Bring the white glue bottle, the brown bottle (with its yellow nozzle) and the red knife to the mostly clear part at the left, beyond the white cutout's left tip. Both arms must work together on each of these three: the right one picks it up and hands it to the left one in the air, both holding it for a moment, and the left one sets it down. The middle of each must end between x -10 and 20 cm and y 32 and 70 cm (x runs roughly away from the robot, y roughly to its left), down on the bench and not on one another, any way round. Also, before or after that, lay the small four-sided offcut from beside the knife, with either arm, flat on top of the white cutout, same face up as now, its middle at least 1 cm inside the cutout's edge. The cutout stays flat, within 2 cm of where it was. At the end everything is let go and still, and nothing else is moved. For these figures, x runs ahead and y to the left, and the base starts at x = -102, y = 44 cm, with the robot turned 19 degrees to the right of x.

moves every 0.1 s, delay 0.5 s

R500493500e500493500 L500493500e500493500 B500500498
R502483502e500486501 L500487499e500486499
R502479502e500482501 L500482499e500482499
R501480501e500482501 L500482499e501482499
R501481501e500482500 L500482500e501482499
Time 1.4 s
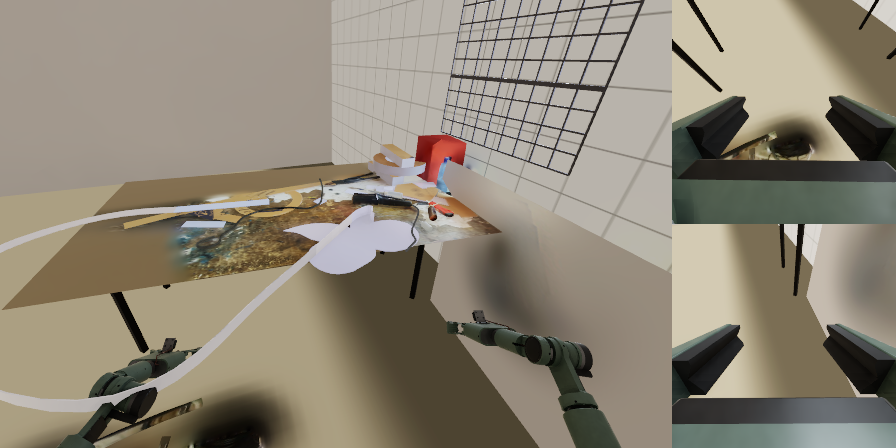C530 R603687414497565576600503501077e610646273 L385701400499566575600499501076e384647259 E500530

R501482501e500482500 L500482500e500482500
R500482500e500482500 L500482499e500482499
R500482500e499482500 L500483499e500482499
R501481501e499482500 L500483499e500482499
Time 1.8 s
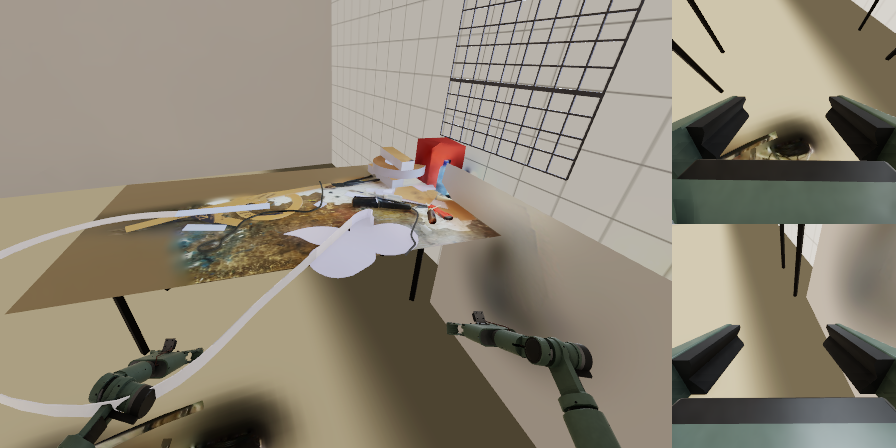C530 R606684415497565576600504501077e613643274 L388698400499567575600500502076e387645260 E500530

R500481501e500482501 L500482500e500482500
R500481500e500482500 L500482500e500482500
R500482500e500482500 L500482499e501482499
R501482500e500482500 L499482499e500482499
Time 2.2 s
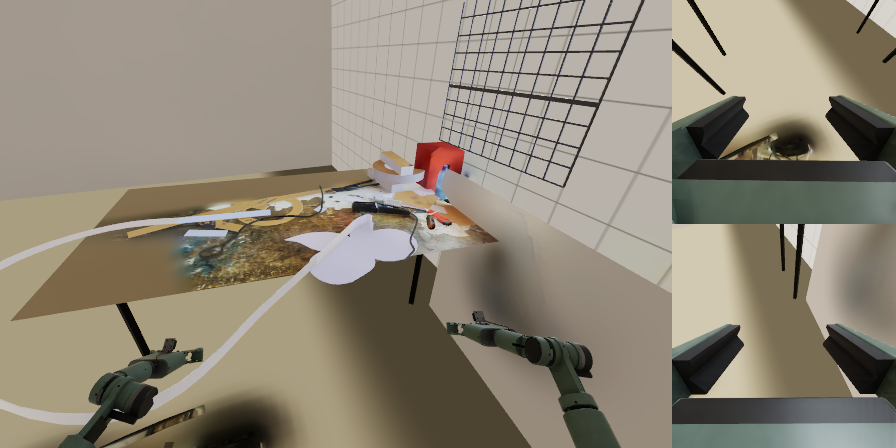C530 R605686407498565576600504500077e611645266 L386700395500567575600500501076e384647254 E500530

R501482500e500482500 L500483500e500482499
R500482501e500482500 L500483500e500482499
R500481501e500482501 L500482499e500482499
R501481500e500482500 L500482499e501482499
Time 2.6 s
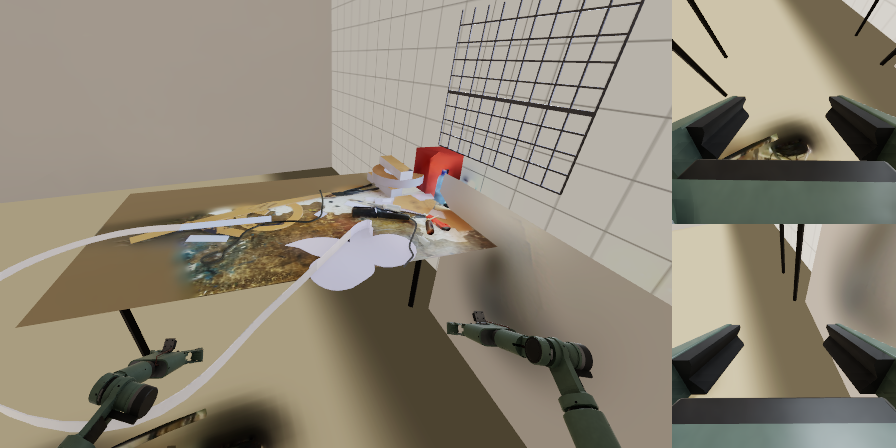C530 R607686415497565576600504501077e614645275 L388700401499567575600500502076e387647260 E500530

R501482500e500482500 L500482499e501482499
R500482500e500482500 L500482500e500482499
R500482500e500482500 L500482500e500482500
R501481501e500482501 L500482499e500482499
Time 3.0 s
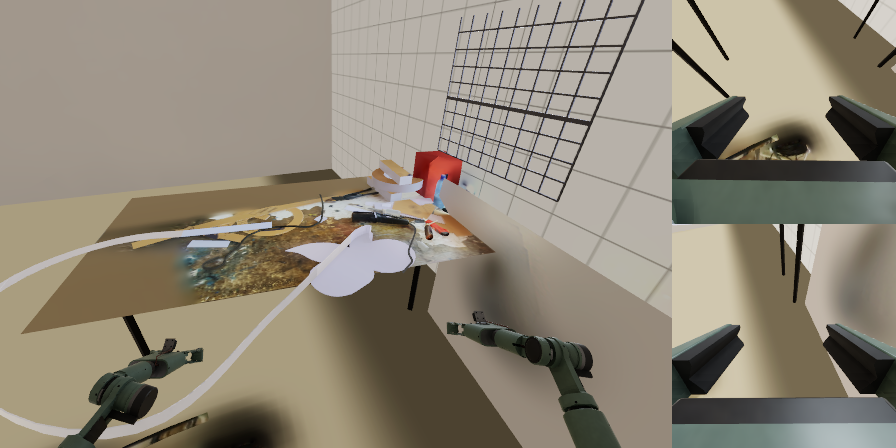C530 R606687414496565576600504502077e614645274 L388700398499567575600500502076e388647258 E500530

R500481501e500482501 L500482499e500483499
R500482500e500482500 L499482500e500482499
R501482500e500482500 L500483500e500482499
R501482500e500482500 L500483499e500482499
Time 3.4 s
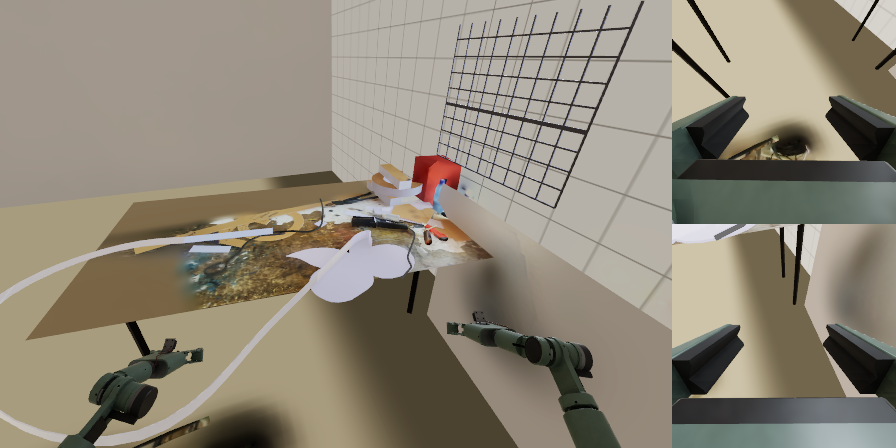C530 R600687410499565576600504498077e603646270 L381701402501567575600500499076e376648261 E500530

R500482501e500482500 L500482499e501482499
R500481501e500482501 L500482500e501482499
R500481500e500482500 L500482500e500482500
R500482500e500482500 L500482499e500482499
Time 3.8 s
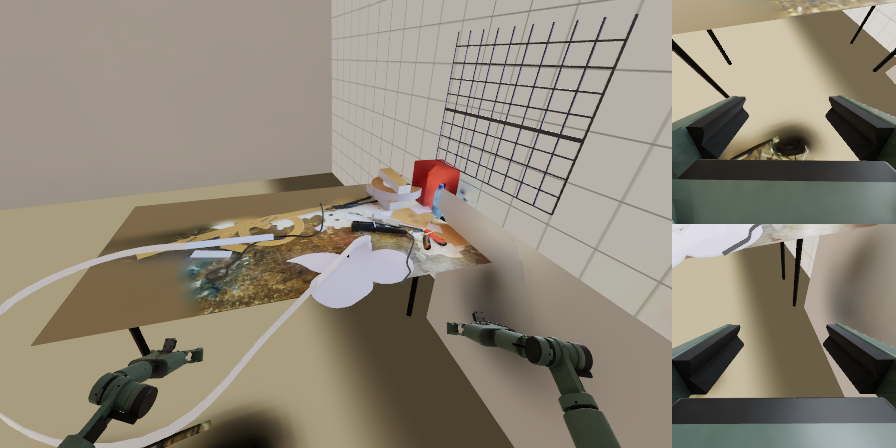C530 R599686408497565576600504501077e606644267 L381699394499567575600500501076e380646253 E500530

R501482500e500482500 L500482499e500482499
R501489500e500489500 L500490500e500489499
R500496500e499496500 L500497500e500496499
Re499500500 Le501500499
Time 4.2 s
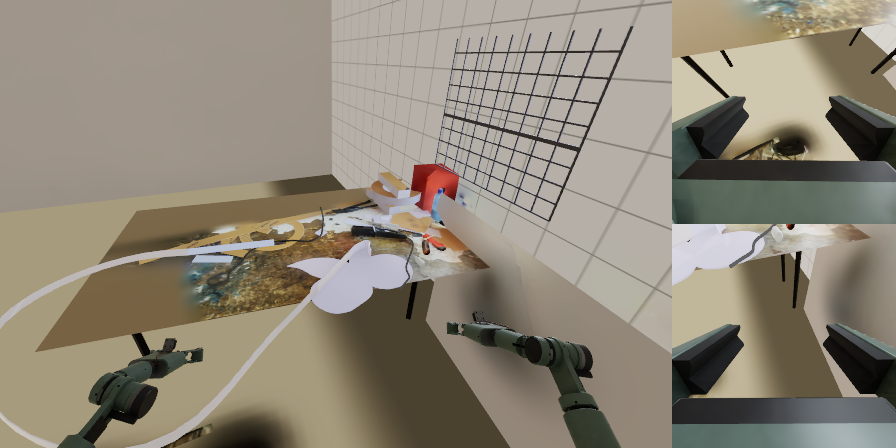C530 R604687408497565576600504500077e610645267 L385700394499567575600500501076e384647253 E500530

Re500500501 Le500500499
Re500499501 Le500500499
hold
hold
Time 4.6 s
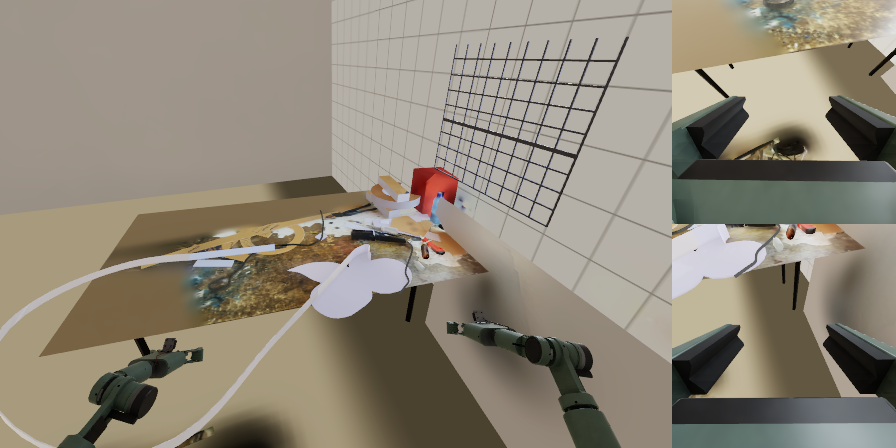C530 R601690413497565576600504501077e608649272 L383704398499566575600500502076e382650257 E500530

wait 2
R504497490498503500500 L503493495499502500500
R507495480496506501500 L507487490498504500500
R510493467493510502500 L511481484497506501500
R513491457491513502500 L513478479496508501500
R515490451490515501500 L516472476495510501500e472493496
R516488447489516502500 L518468473495511501500e471492500
R517488446489516502500 L516468472495511501500
R516489447489516502500 L518468473494511501500
